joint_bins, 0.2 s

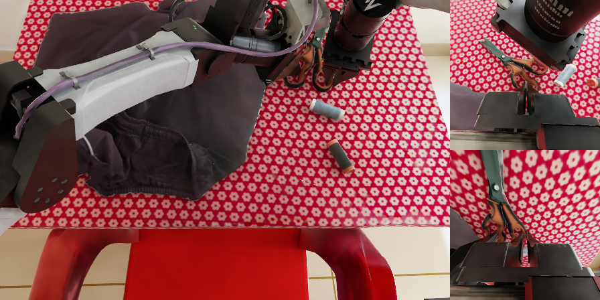R joints 24 132 104 -52 9 41, 421 -215 15, 23 -8 -97, -31 -95 0, 7. L joints -46 162 140 -9 27 15, 439 -149 22, 21 -86 -46, -97 -24 1, 0. Camera 44 7 552, 40 -3 -92, -4 -100 2

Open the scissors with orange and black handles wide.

128 127 127 128 128 128 0 128 129 130 127 128 128 0
